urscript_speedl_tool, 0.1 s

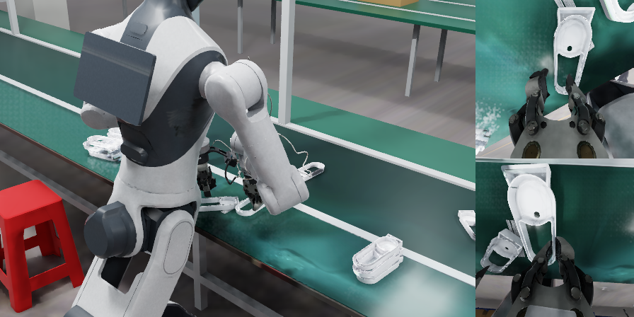R 65 979 1672, 11 98 17, 77 2 -64, 6. L -101 964 1747, 18 98 -2, 11 -4 -99, 32. Camera 1011, 0 43 90, 100 0 0

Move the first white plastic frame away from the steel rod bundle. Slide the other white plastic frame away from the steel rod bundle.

speedl(in_tool([0.000, 0.000, 0.000, 0.00, 0.00, 0.00]), a=5) # right
rq_move(255) # right
speedl(in_tool([-0.009, 0.004, 0.045, 0.00, 0.00, 0.00]), a=5) # left
rq_move(185) # left
